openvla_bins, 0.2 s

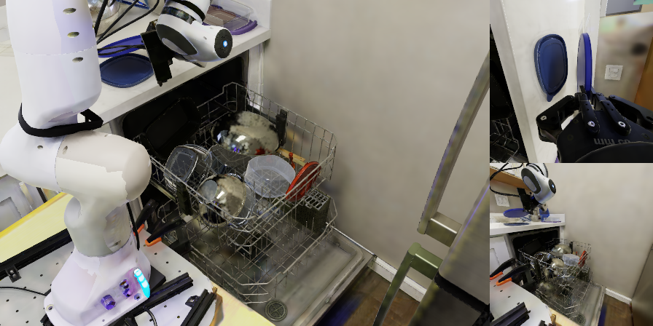R -288 -352 1240, -69 -20 70, -23 -85 -48, 12. Camera 711, -1 -73 -68

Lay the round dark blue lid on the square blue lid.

128 128 128 128 127 126 1
